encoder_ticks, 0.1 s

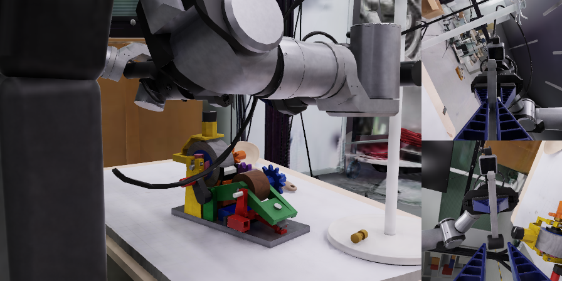R joints -18 -25 9 -81 -109 83 -113, 301 -16 266, 0 99 -10, 33 -9 -94, 28. L joints -11 31 -19 -76 -42 -68 -44, 329 41 272, 26 -95 14, -35 4 94, 10. Camera -261 -909 385, 47 86 -21, 88 -48 0
1844,1768,2147,1122,809,2996,762,28,1922,2398,1832,1183,1570,1275,1544,10

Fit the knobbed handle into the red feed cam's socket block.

1844,1768,2147,1122,809,2996,762,28,1909,2384,1831,1208,1575,1265,1551,0
